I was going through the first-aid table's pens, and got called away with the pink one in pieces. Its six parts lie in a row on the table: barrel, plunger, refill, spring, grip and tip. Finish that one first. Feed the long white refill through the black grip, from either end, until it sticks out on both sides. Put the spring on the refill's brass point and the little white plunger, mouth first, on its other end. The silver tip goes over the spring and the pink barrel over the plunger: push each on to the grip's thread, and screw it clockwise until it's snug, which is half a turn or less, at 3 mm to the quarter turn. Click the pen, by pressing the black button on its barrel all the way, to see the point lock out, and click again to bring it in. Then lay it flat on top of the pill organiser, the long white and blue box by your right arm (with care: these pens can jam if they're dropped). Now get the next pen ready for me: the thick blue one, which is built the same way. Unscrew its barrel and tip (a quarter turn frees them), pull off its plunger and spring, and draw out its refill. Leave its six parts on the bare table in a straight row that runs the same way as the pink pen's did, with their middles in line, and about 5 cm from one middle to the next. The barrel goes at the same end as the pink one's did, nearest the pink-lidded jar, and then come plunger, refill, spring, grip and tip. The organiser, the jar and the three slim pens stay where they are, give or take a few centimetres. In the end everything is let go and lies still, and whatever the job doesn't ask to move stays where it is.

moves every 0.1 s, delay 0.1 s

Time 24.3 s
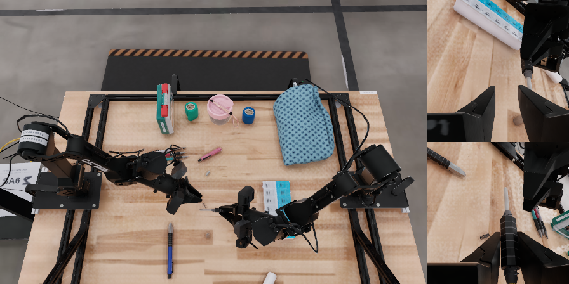C565 R501740304415538536502433574013 L487740313586543473505439421017

L501506510502497501500
L501506510503497501500
L501507512503496501500
L501508513503495502500
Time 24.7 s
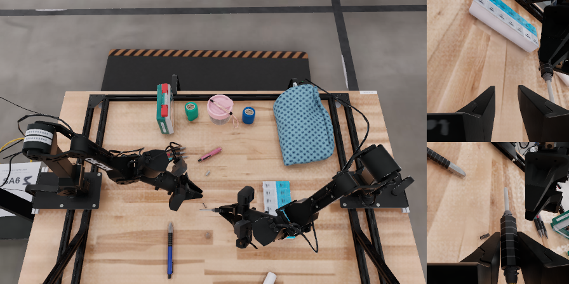C565 R501740304415538536502433574013 L487742318587544479510442419017

L501508513503495502500
L501508513503496502500
L501509514503496501500
L501508513503496501500
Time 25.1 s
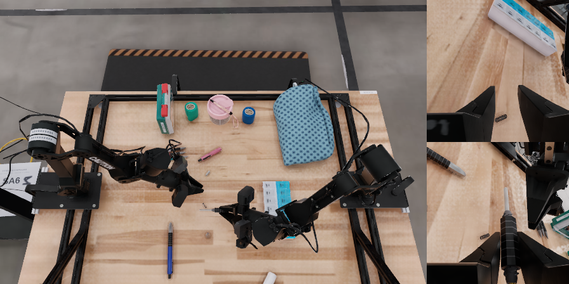C565 R501740304415538536502433574013 L488746323587548486516446417017

L501508513503495502500
L501508512504494502500
L501508511504494502500
L501507511504494502500
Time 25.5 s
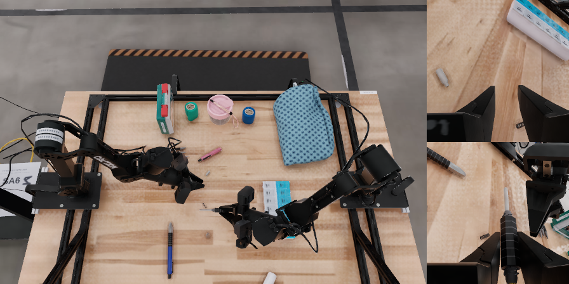C565 R501740304415538536502433574013 L488749328586550495524451416017

L502505510503495502500
L501505508502496502500
L501504507503496502500
L500505507504495502500
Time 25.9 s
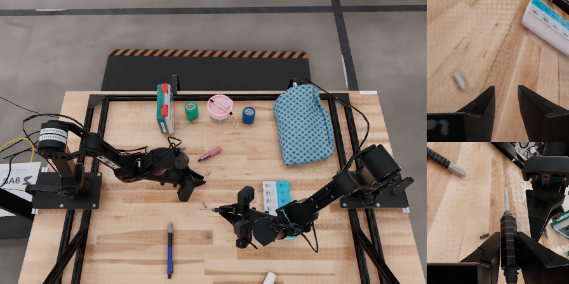C565 R501740304415538536502433574013 L489751331585552502529455416017

L500505508504494502500
L500505507503495502500
L501504506503496502500
L501503505503496502500
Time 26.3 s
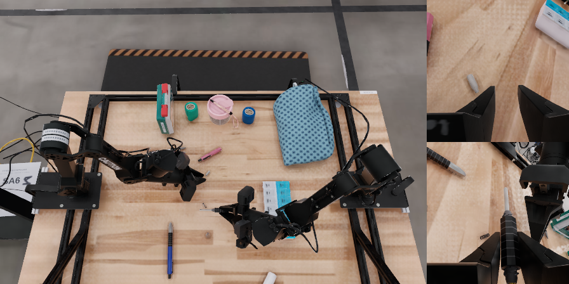C565 R501740304415538536502433574013 L489752334584554510536460416017

L500502502502497501500
L500502503502496501500
L499503504503495502500
L501502504504495502500
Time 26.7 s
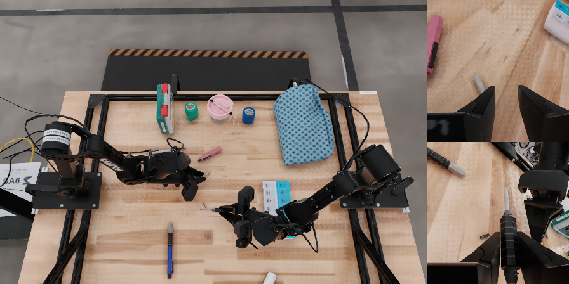C565 R501740304415538536502433574013 L489753335582555517541464416017

L500503503503496502500
L500502503503496502500
L500502503503495502500
L500502503502497501500
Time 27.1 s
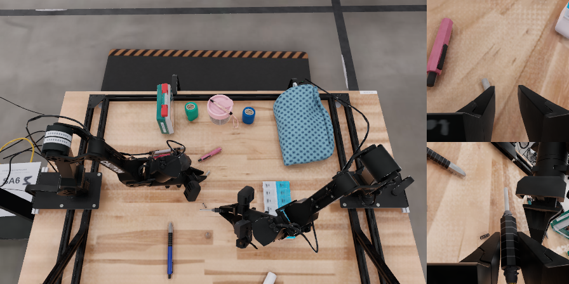C565 R501740304415538536502433574013 L489754337579556524547470417017

L500502503503494502500
L500502504506491503500
L500502503507490504500
L500502503508489505500
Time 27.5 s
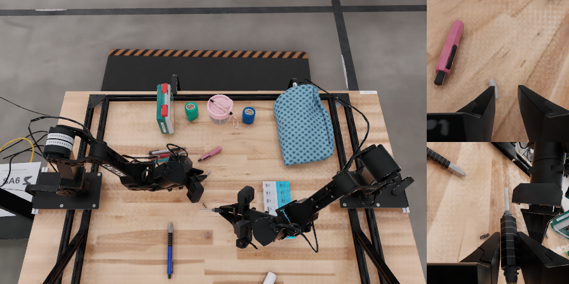C565 R501740304415538536502433574013 L489754338574557536556477420017

L500501503509487505500
L500500503510485505500
L500500503510485505500
L500500503510485506500
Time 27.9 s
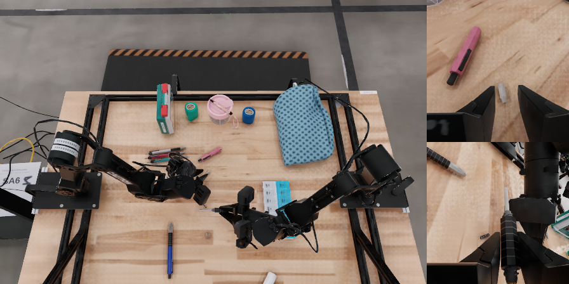C565 R501740304415538536502433574013 L489754339561555556571493430017

L500500503510486506500
L500500501506491503500
L500501500502497501500
hold
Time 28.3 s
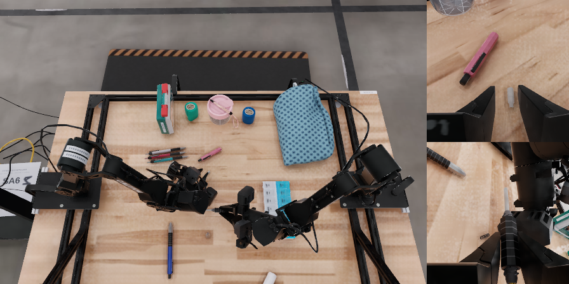C565 R501740304415538536502433574013 L489754340551552568579502439017

hold
hold
hold
L502505501500500499500
L505511502498500497500
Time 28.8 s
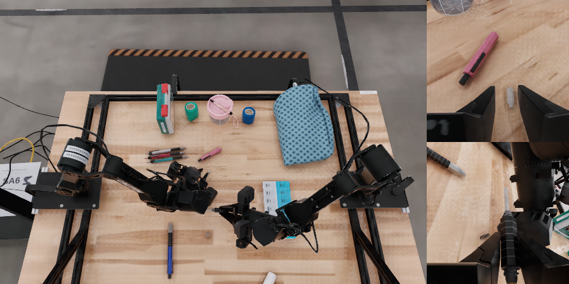C565 R501740304415538536502433574013 L489755340551552568579502439017

L506512502498500497500
L504511501
L501511501
L500509500
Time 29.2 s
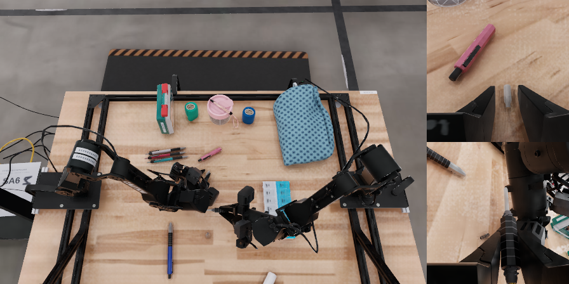C565 R501740304415538536502433574013 L491760341552552567579499439017

L500505500
L500502500500500500483
L500501500500500500483
L500501500500500500492
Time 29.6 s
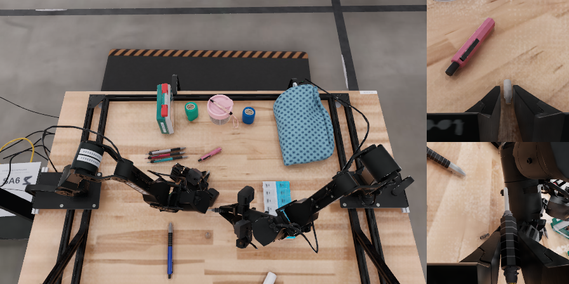C565 R501740304415538536502433574013 L491761341553552567579499439005

hold
hold
hold
L499495500499502500496
L499488499497503499496
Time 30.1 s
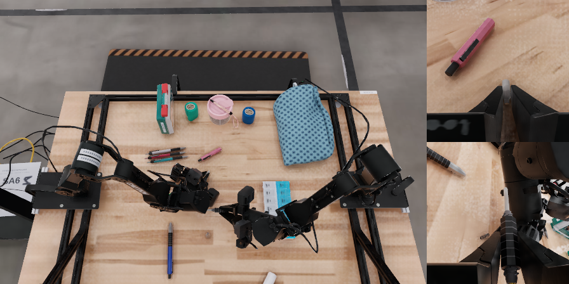C565 R501740304415538536502433574013 L491761341553552567579498438005

L499485500497504499496
L500484500497504498496
L500490500498503499496
L499490499496507497496
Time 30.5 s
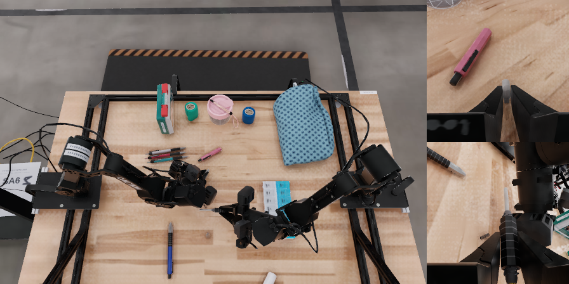C565 R501740304415538536502433574013 L491755340557554561575495435005

L498487499493511496496
L499490500494509497496
L499489499493509496496
L497487499492512495496
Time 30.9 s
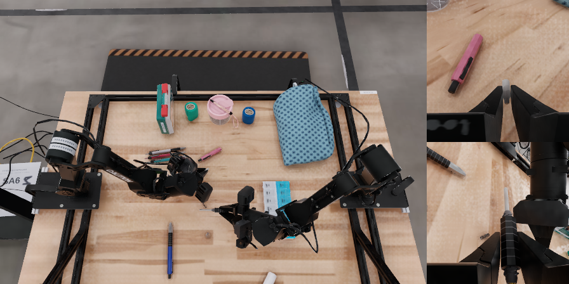C565 R501740304415538536502433574013 L490751340566557549567485427005

L498489499493510496496
L500495500497504498496
hold
hold
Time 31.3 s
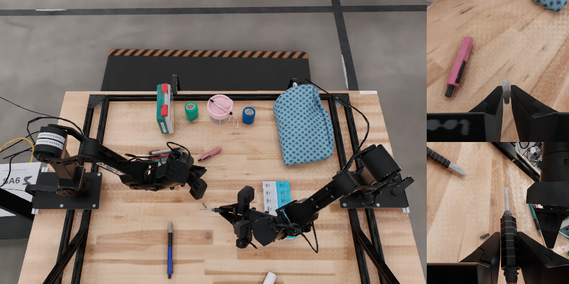C565 R501740304415538536502433574013 L490749340572557539559478422005

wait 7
L500500497499501500496
L500499490496505498496
L500499479492510496496
L500497469488515494496
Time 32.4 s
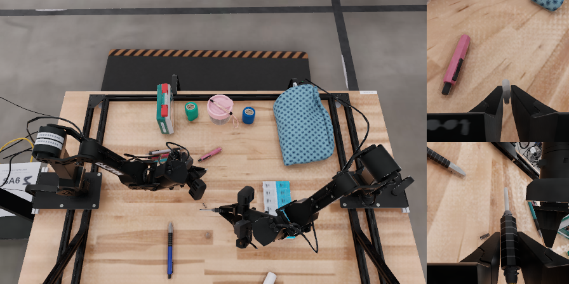C565 R501740304415538536502433574013 L490749336576557532554472421005

L498493462486518492496
L494490458485521491496
L490487455485522491496
L485487456486522492496
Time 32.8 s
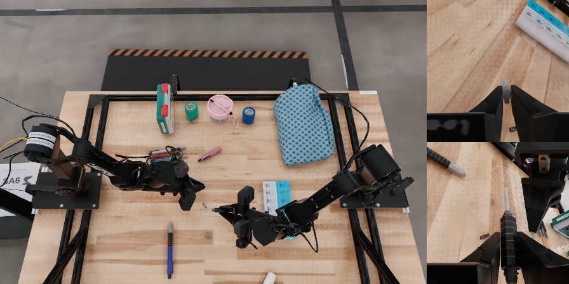C565 R501740304415538536502433574013 L487745320586551498528450418005

L483486460487521492496
L483486465489519493496
L485488474492515495496
L490493484495509497496
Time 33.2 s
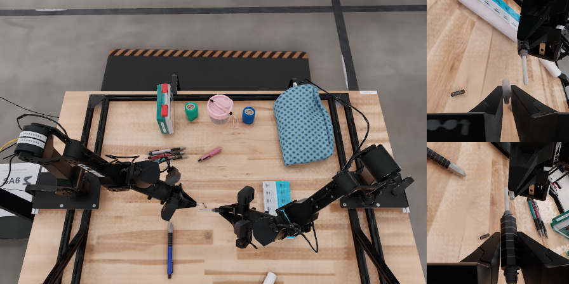C565 R501740304415538536502433574013 L481740306586540468502436423005

L495497494498504499496
L499498499
hold
hold
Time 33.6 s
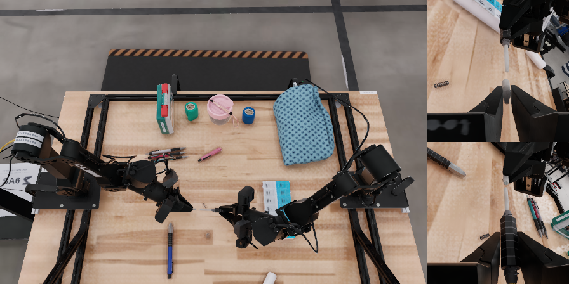C565 R501740304415538536502433574013 L480739304585539465499434425005

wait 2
L502500499
L506499498
L507500498
L503501499
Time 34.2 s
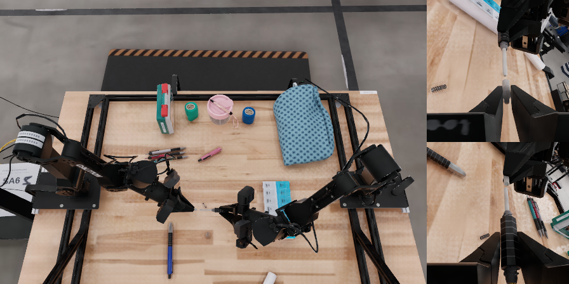C565 R501740304415538536502433574013 L482739303585539464498434425005

hold
hold
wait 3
L502501501
L504501501
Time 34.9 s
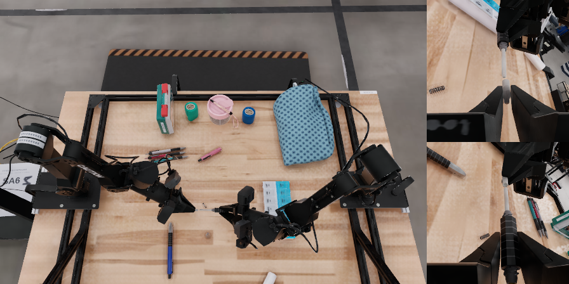C565 R501740304415538536502433574013 L482739304585539465499434425005

L504500500
L504500500
L504500500
L504500500
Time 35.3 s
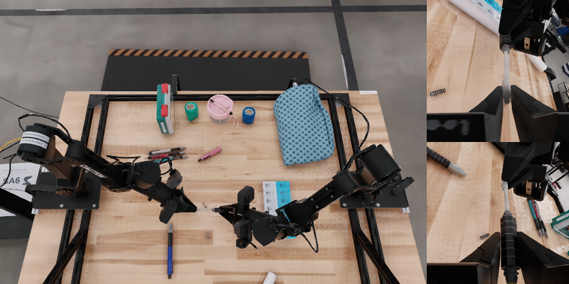C565 R501740304415538536502433574013 L483740304585539465499434425005

L504499500
L503500500
L504500501
L504499500
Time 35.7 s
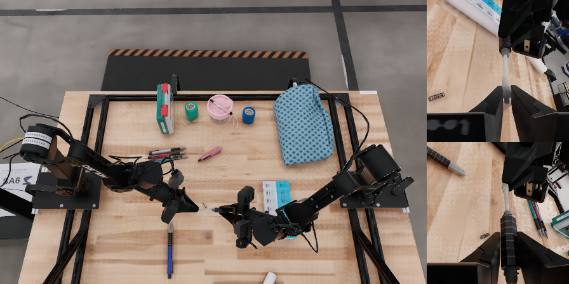C565 R501740304415538536502433574013 L485740304585539465499434425005

L503500499
L503500500
L504500500
L504499500
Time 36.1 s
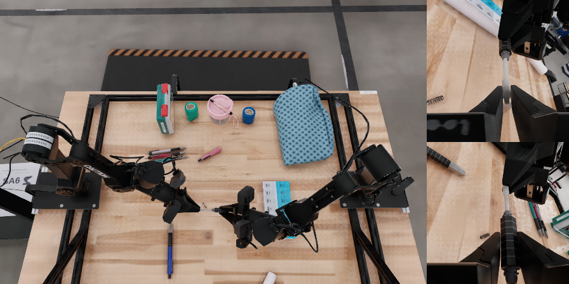C565 R501740304415538536502433574013 L486740304585539465499434425005

L504499500
L504500500
L503499499
hold
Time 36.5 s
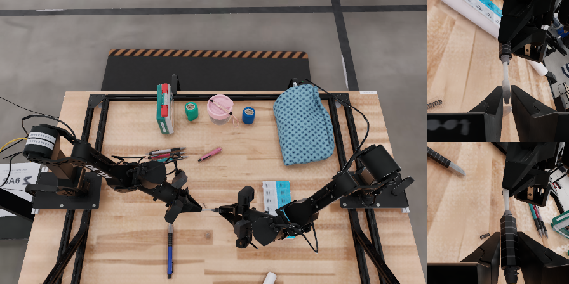C565 R501740304415538536502433574013 L487740304585539465499434425005

hold
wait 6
L500500501500500500522
L500500500500500500522
L500500500500500500517
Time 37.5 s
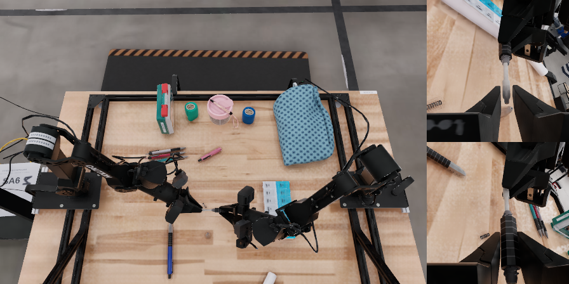C565 R501740304415538536502433574013 L487740304585539465499434425023

hold
hold
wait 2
L496496503
L493493506
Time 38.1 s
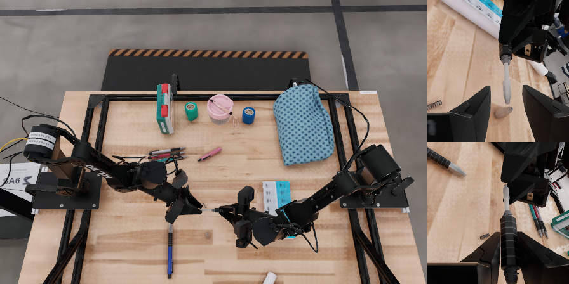C565 R501740304415538536502433574013 L487739304585539465499434425025

L492494506
L495497503
L498499501
hold
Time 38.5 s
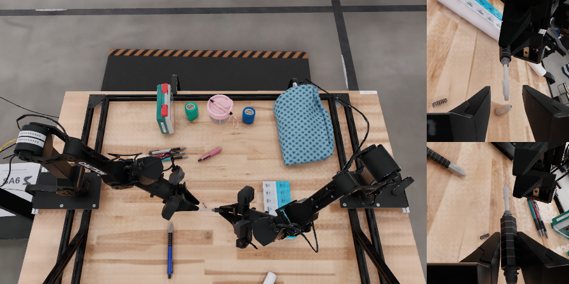C565 R501740304415538536502433574013 L485737306585539465499434425025

hold
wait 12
L504502507502497500500
L514508525509491500500
L525515550518483501500
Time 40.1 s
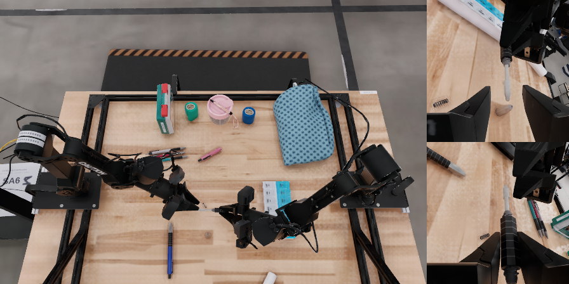C565 R501740304415538536502433574013 L487738309587540470502438422025

L530522571525477503500
L525526584529474506500
L517526589530474509500
L507524582528476511500
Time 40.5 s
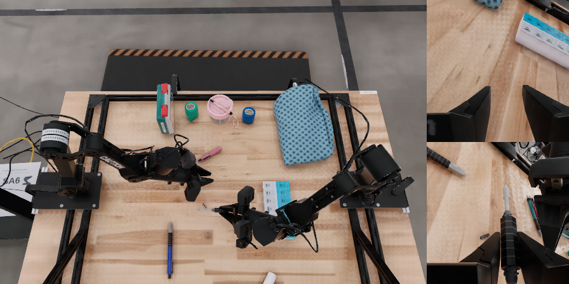C565 R501740304415538536502433574013 L496748341585550517534472410025

L500520567522481511500
L498512541514488508500
L500504517505496504500
L500501503
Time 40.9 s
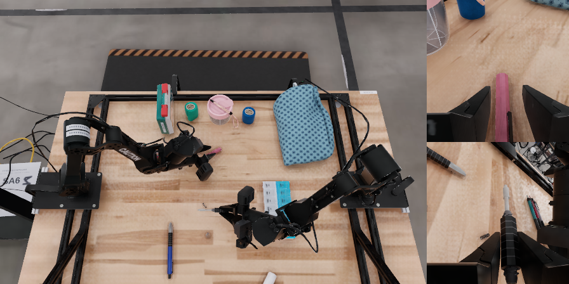C565 R501740304415538536502433574013 L496754359574552542551497414025

hold
hold
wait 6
L503504503
L506509506
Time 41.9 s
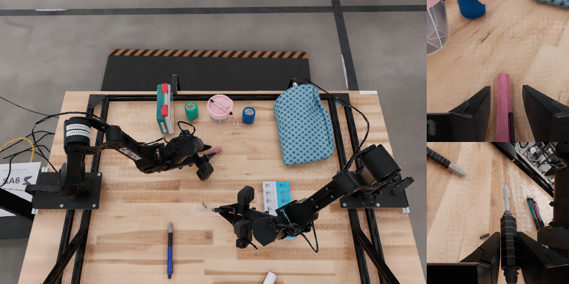C565 R501740304415538536502433574013 L496754359574553541550497414025

L507511506
L506509504
L503509503
L502509502
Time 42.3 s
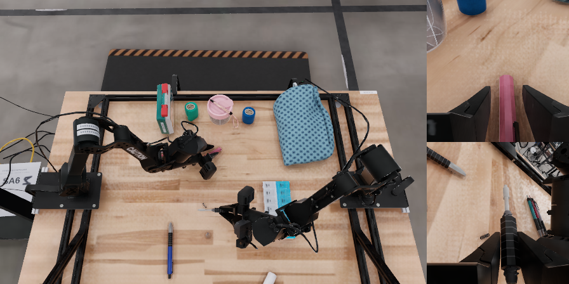C565 R501740304415538536502433574013 L499758361574553541551496414025

L500510501
L501506500
L500506500
L500504500499500499475
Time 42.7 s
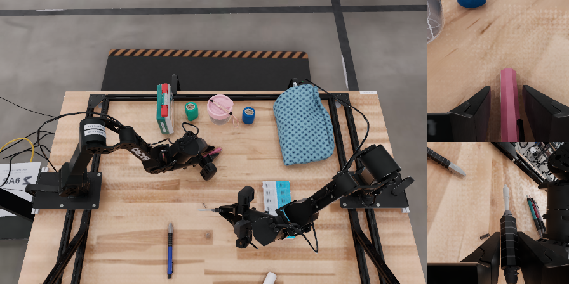C565 R501740304415538536502433574013 L499761362574552541551496414025

L500502500499500499475
L499503499500500500486
L499502499500500501488
L499502499500500501488
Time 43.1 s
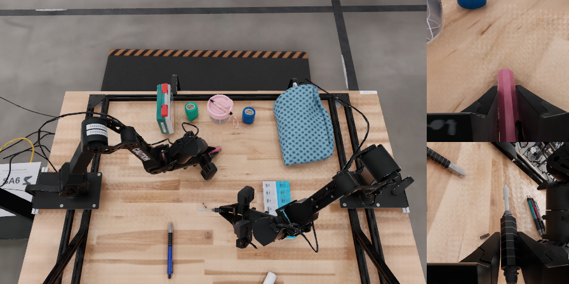C565 R501740304415538536502433574013 L499761362575551542551496414013

L500501500500500500488
L499496500
L499489501
L500485500
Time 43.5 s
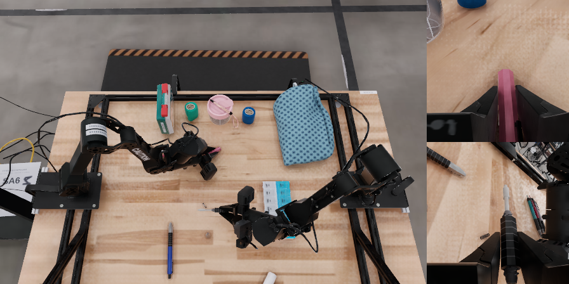C565 R501740304415538536502433574013 L499760362574553541551496414013

L501483500
L501486500
L501492500
L501496500
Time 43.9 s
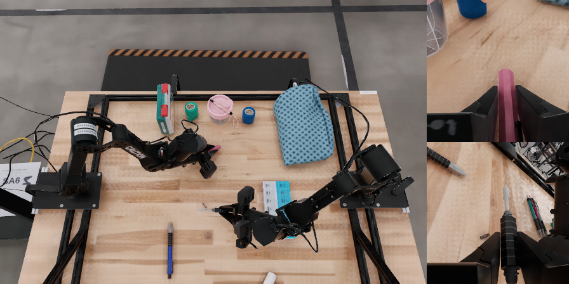C565 R501740304415538536502433574013 L499756361574553541551496414013

L501497500
L501497500
L501497500
L501498500
hold
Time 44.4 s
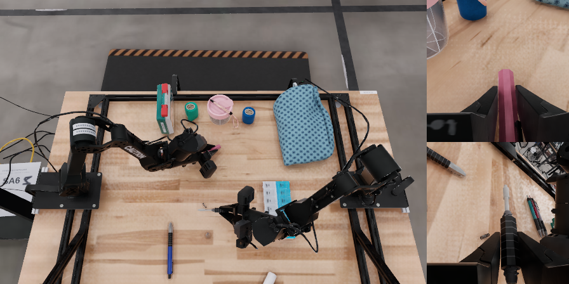C565 R501740304415538536502433574013 L499755362575552541551496414013

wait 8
L500498492497502499490
L498493468491508495490
L492485438483515491490
L482480415476522489490
L470478404471526489490
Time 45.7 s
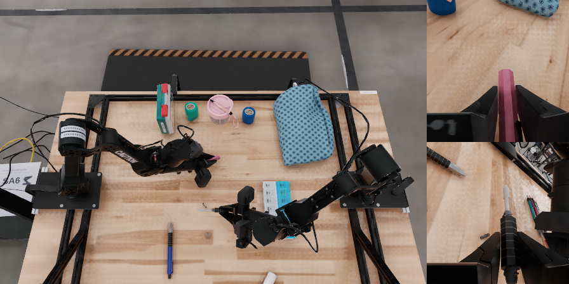C565 R501740304415538536502433574013 L496749341585550517534473410013

L458479405470526492490
L453481416472525496490
L456486435478521499490
L469492461486514500490
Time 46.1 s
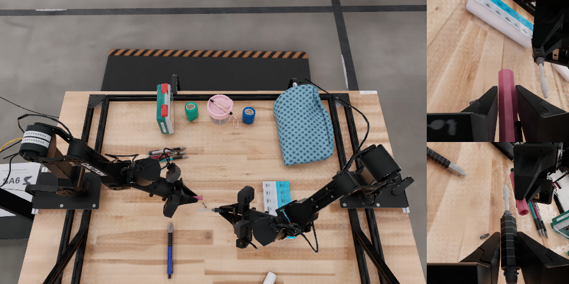C565 R501740304415538536502433574013 L479741307586540470502438422013

L486497484495506500490
L497499497
hold
hold
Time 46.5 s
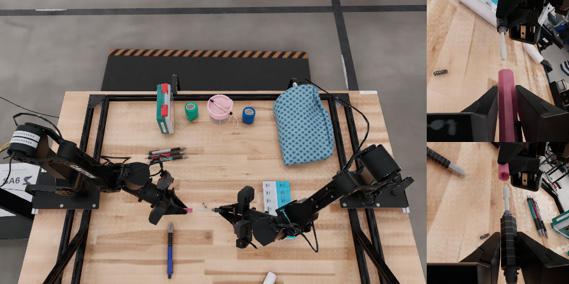C565 R501740304415538536502433574013 L476740303585539464498434425013

hold
R497501500 L502500501
R495500501 L505500501
R497500500 L504501501
R496500500 L503501501
R495500500 L504500501
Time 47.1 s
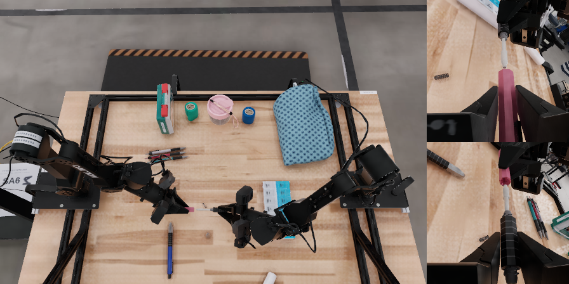C565 R500740304415538536502433574013 L477740304585539464498434424013

R495500499 L505500500
R496499500 L505500500
R496500500 L504499500
R496500500 L503500500
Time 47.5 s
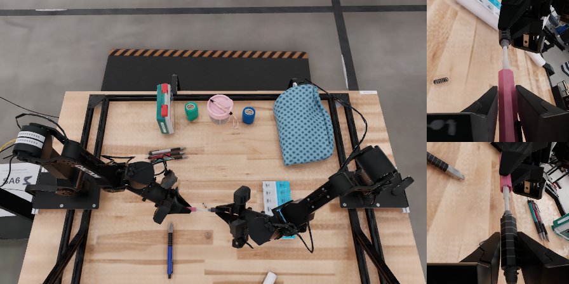C565 R498740304415538536502433574013 L479740304585539464498434424013

R497500500 L503501500
R497500500 L503500500
R497499498 L503500500
R497500499 L503500500
